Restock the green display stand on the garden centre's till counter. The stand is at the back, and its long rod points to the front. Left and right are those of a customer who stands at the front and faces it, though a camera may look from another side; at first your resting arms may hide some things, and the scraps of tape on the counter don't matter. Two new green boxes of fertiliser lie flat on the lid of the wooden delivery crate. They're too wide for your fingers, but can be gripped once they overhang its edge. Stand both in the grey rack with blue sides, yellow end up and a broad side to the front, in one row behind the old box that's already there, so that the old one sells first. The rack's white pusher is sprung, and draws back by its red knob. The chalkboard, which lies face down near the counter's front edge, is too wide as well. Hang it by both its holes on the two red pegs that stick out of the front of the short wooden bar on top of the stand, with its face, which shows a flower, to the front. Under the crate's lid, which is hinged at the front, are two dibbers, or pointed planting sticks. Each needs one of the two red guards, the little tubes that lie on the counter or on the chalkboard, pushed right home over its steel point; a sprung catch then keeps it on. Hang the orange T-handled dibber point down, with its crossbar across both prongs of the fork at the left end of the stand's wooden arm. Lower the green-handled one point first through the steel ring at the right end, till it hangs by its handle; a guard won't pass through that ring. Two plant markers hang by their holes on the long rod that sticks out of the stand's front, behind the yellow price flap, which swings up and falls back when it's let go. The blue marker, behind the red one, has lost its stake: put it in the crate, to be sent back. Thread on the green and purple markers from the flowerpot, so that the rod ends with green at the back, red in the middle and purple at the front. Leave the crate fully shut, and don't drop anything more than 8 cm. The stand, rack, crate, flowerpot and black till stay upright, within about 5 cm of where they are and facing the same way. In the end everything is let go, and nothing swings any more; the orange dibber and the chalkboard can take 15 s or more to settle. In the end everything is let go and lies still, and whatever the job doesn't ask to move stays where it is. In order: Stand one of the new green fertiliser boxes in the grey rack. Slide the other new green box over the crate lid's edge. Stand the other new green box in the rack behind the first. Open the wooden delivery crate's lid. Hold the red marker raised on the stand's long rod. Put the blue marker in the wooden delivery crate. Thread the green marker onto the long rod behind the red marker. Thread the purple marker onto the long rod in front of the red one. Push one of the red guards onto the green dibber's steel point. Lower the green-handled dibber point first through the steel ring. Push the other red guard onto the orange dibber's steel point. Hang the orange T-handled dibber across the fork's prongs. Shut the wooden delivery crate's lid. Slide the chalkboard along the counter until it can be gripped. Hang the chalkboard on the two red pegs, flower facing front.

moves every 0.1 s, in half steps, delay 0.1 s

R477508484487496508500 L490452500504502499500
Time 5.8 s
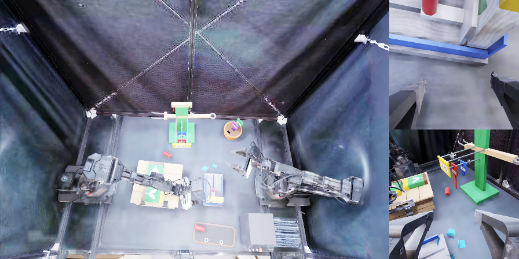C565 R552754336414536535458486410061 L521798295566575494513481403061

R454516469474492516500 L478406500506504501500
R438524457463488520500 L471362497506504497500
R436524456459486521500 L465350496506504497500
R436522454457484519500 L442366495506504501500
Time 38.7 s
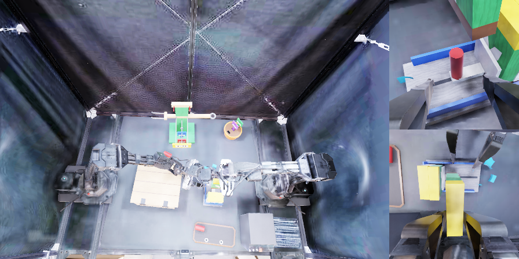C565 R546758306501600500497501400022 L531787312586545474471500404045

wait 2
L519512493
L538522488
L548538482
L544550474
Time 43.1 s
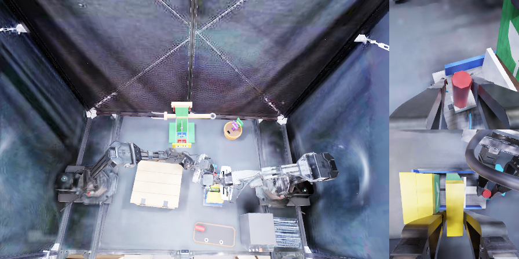C565 R546779306489599504494504400022 L544793322585544473472496404020

R495498507500500488490 L500500500475488506500
R488500504499500484490 L502498498483492505500
R484502501499500480490 L502496500492496501500
R486506500499500482490 L502494500
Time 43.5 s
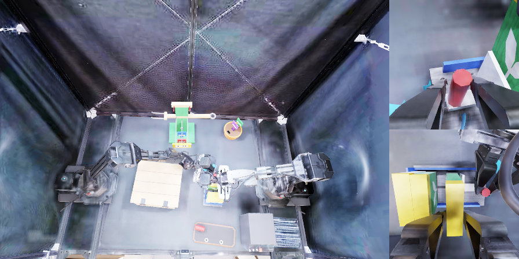C565 R544780306498600505494504400022 L543794322585544473478485404020

R488510498500500486490 L502494502
R489510498499500492490 L502494502
R492512499 L502494502
R494506499 L502494502
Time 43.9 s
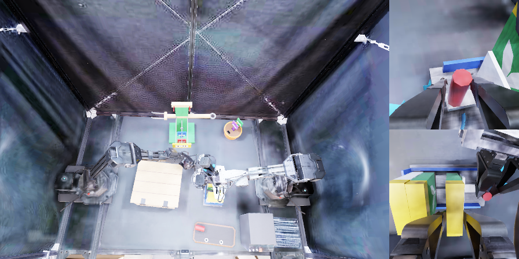C565 R543783307505600505494505400022 L543794322585544473478485404020

R496500499 L502494502
R496498499498500502514 L502496502
R496496499498500502505 L502494502
R502474498 L502496502
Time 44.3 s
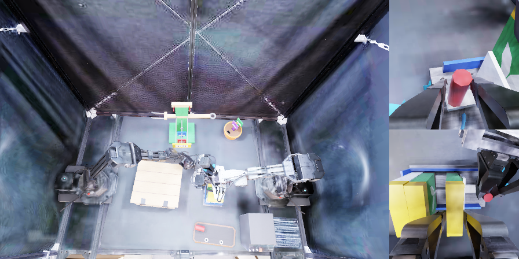C565 R543783307505600504494505400030 L543794322585544473478485404020

R508452499
R534426496500498502505 L500496488
R556414495501498504505 L500496478
R554430495501498504505 L498498466
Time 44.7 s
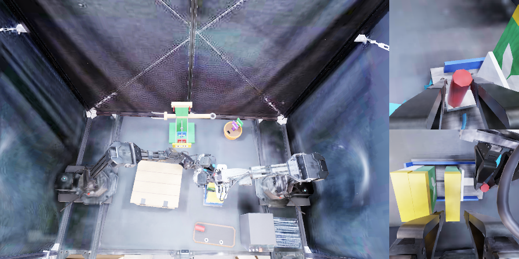C565 R548773307505600504494505400031 L544794322586544474479483404020

R546454495 L498498454
R527478493 L498494452
R513490494 L498492452
R505496493 L498490462504506499514
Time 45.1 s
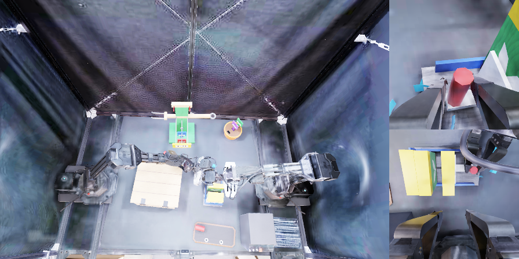C565 R553768307505600504494505400033 L544795318586544475481483403020

R505498493 L497488468504506499514
R505498493 L470474481504506497508
R505498495 L444456491502506498500
R503498495 L421422487502510489500
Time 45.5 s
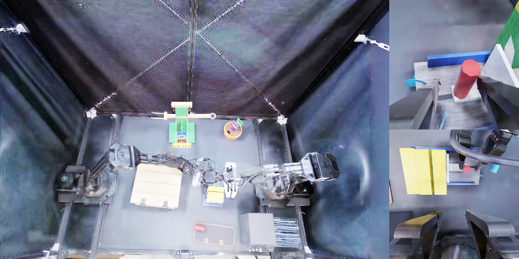C565 R553767307505600504495505400033 L541795317585546475480483403034

L408396485505512483500
L395392467505516479500
L386398458505518479500
L371418468505514479500
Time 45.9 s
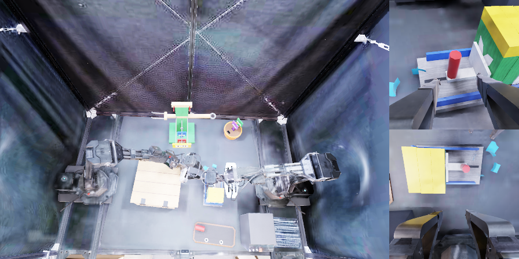C565 R553767306504600504495505400033 L522777319589537472475487404034

L363432480505510481500
L358446487503504481500
L357456491505500481500
R477498506496520523500 L362466509505492481500
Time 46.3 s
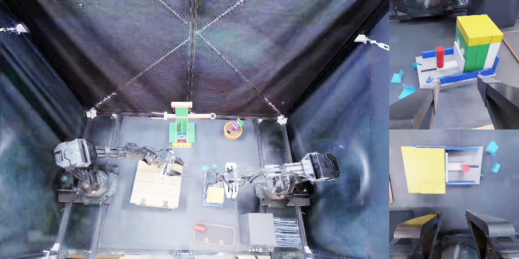C565 R553767306505600504495505400033 L498765321593526474475493403034

R453496512491538546500 L369474528505484481500
R434494519488550561500 L399496565504476487495
R431492522486554563500 L430512593502472489495
R427492522482554562500 L464530611501474494500
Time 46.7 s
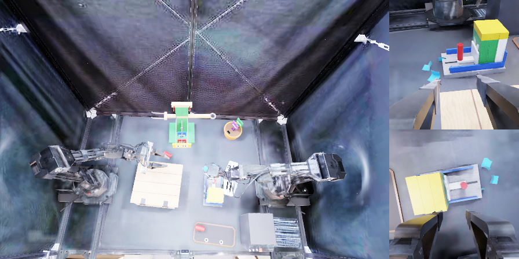C565 R544767308474597502468493405033 L479760335598516492492498400030

R425492523478552562500 L485540618497476494500
R421492525474554561500 L526540611501488492500
R419492527471554559500 L558536604504500487500
R417496526467552556500 L552526554505506491500
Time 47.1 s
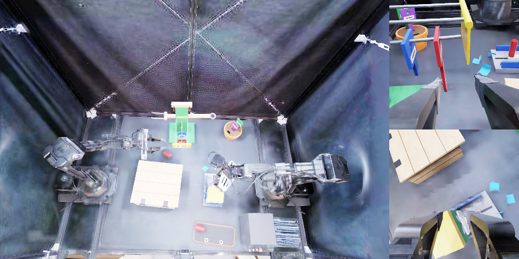C565 R531765311441580502446462424033 L480766359599511505506499400029

R415500526462550555500 L530516511501508496500
R415516526458546552500 L516510485500508500500
R415528526457544550500 L513508478500508500500
R425548524453540544500 L511508478500508500500
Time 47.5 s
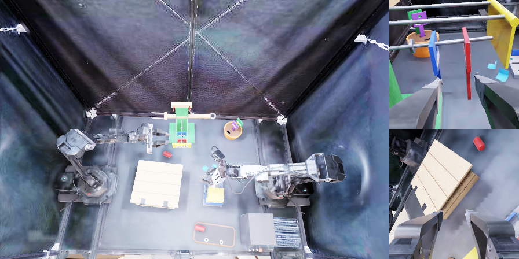C565 R516767314419558504446428456033 L482767363599509506506500400029

R433558523450538541500 L511508478500508500500
R442568516450530539500 L509506480500506500500
R445572513452526538500 L509504482
R467548509472514525500 L504502489
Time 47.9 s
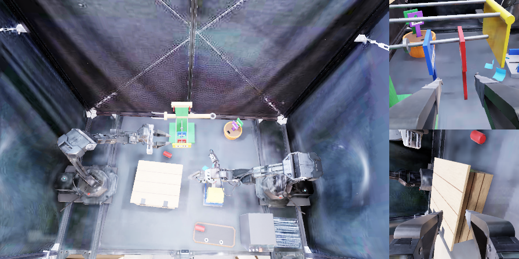C565 R506777316409542507458410492033 L483767362600509504504500400029

R487520506490506512500 L501502496
R497504507
R501502506
R501502506
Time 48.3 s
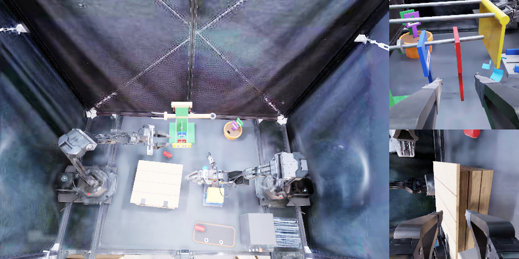C565 R503781316407535507465406503033 L483768361600509503503500400029

R501502506
R501502506
R501502506
R501502504
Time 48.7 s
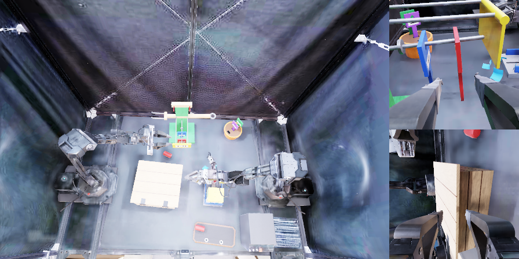C565 R503781316407535507465406503033 L483768361600509503503500400029

hold
hold
hold
hold
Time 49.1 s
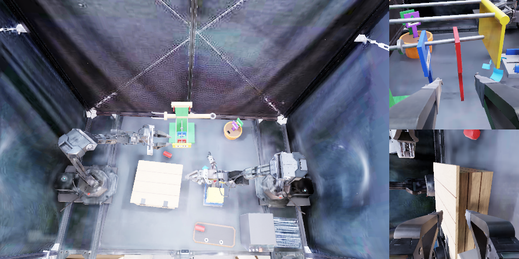C565 R503781317407535508465406503033 L483768361600509503503500400029

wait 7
R484504499
R469512499
R460510501
R455506499
R461506498
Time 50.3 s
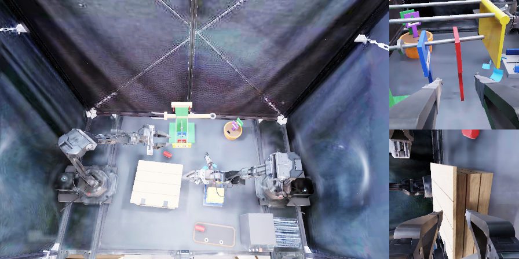C565 R499784317407536508464407503033 L483768361600509503503500400029

R464502500
R475494498502498502491 L520506497
R485486496507496503491 L539510494
R491472495515494506488 L552508494
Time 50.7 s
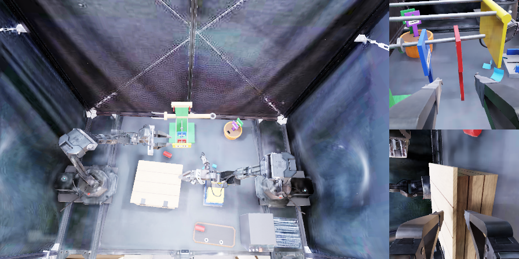C565 R495786317407536508464407501025 L486769360600509503503499400029

R491458493523492506493 L552502497
R490428487538486512500 L545500505502500500494
R490406477553482514500 L543498505502500500494
R490394465559480517500 L531496505502500500489
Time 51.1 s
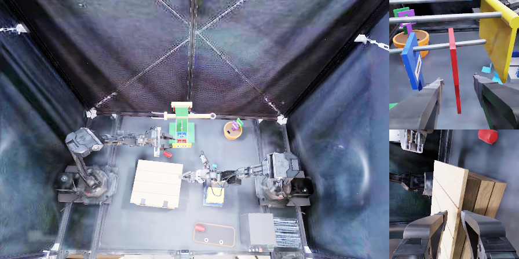C565 R494781318406533509466408481019 L492770359599510503503499400026

R491392457559482515500 L517496503502500498491
R489398447559482513500 L509494505502500498488
R490402437559482511500 L509492505502500498492
R488406425558482507500 L507492503504500497487
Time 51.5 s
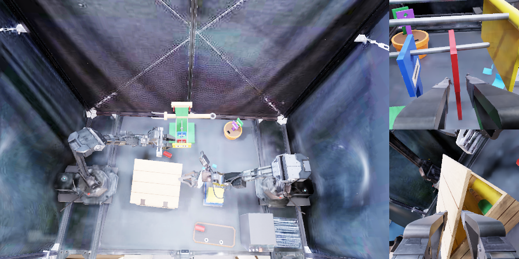C565 R494767312404525510474423442019 L495771359599510503503499400011

R486410417558484505500 L507494503502500498491
R485418411557484501500 L506490497
R489428407554482497500 L505490491
R490438404552482494500 L504490475
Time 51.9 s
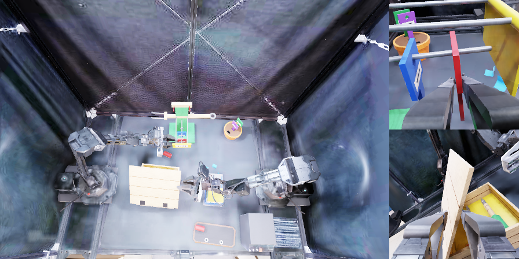C565 R492755299403523510481459411019 L495770360600509503503499400004

R490446400551482492500 L503490457
R489456398551482490500 L501492443
R489464396549482488500 L500496439
R489478398544482485500 L500494439
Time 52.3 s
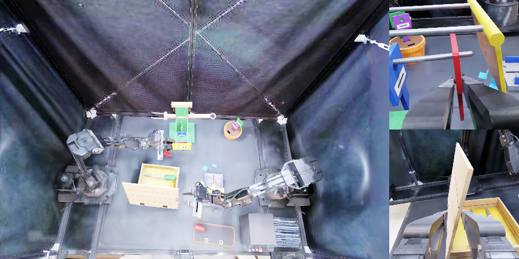C565 R491750286404527509489494401019 L496769355600509504504499400004

R490492400539484481500 L500496439
R493492430520490489511 L471494456
R495488456502496498511 L438496478
R525476482494500503507 L416492498
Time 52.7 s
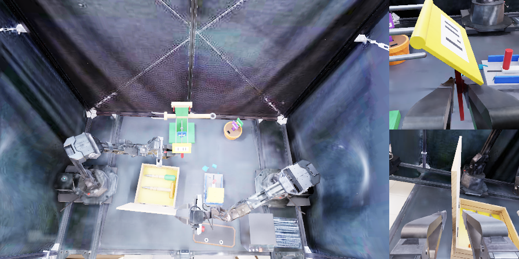C565 R490751272407535508499520402026 L494770345600510502502499400004

R557462487495500505500 L411494502
R572464529502502514500 L418494509
R569474574510506523500 L427496514
R549494616514508526500 L443494536
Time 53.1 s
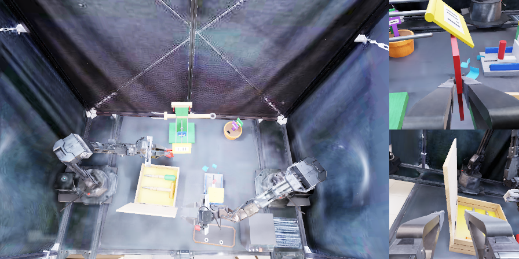C565 R500748277405530511496522403029 L479768346600509502502500400004

R537506636516510526500 L458494552
R529518641514508524500 L468492562
R527520639512508522500 L473492567
R525524638507506517500 L481498546
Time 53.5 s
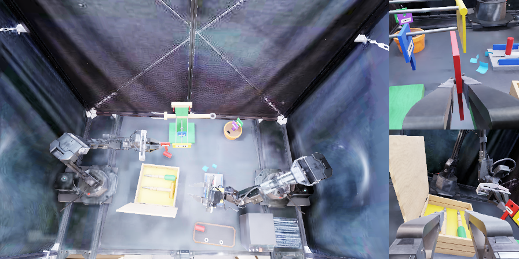C565 R506752303403516520485529406029 L474767356600509502502500400004

R524524636502504514500 L490500524
R524532636495502509500 L497502505
R524536636491502508500
R522538634485500505500
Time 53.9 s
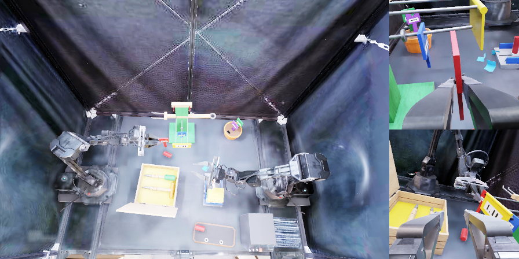C565 R510757329403509524479526406029 L472767359600509503502501400004

R522538634478498504500
R516538633474494504500
R506534637472492505500
R470530628474478504500
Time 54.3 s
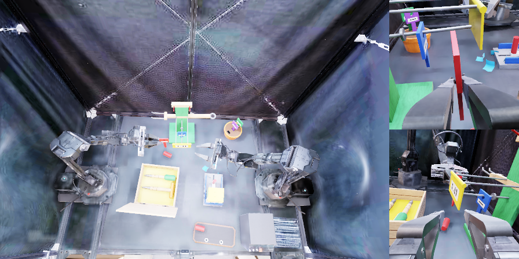C565 R514764350403511522480514403029 L472767359600509502502500400004

R443526623477468506500
R453514575488476504500
R477502530496488503500
R488494498498494502500
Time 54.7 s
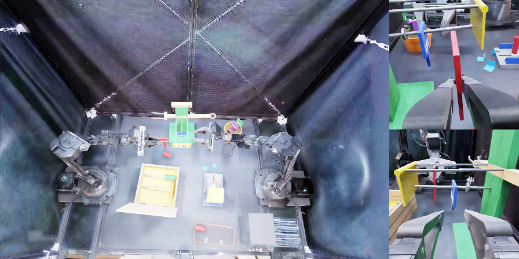C565 R508769370401511508492502400029 L472767359600509503503499400004

R489488496
R491490497
R492488499
R493492497
